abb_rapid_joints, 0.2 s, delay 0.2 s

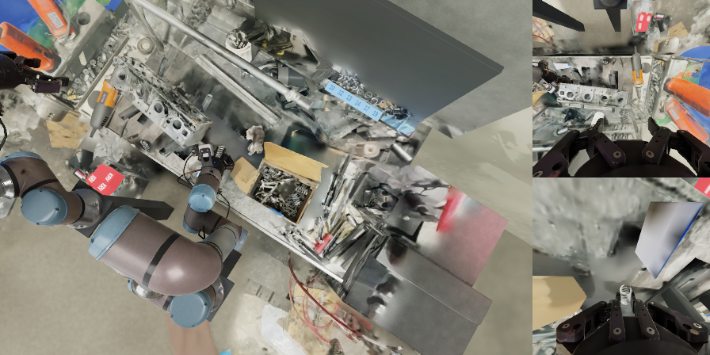R joints 94 -65 145 -209 -75 -4, 467 -42 24, 58 31 -75, -29 94 16, 22. L joints 72 -127 113 -104 -81 -15, 371 339 421, 51 -1 -86, 1 100 -1, 88. Camera 362 -325 1170, 10 7 -99, 54 -84 0
T_ROB_R: MoveAbsJ [94.2,-64.9,145.4,-208.9,-74.7,-3.5], vmax, fine, tool0;
T_ROB_R: g_MoveTo 22.0;
T_ROB_L: MoveAbsJ [72.0,-127.4,112.6,-103.6,-81.4,-15.0], vmax, fine, tool0;
T_ROB_L: g_MoveTo 87.6;

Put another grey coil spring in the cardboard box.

T_ROB_R: MoveAbsJ [90.6,-86.6,150.5,-190.8,-78.1,-2.0], vmax, fine, tool0;
T_ROB_R: g_MoveTo 0.0;
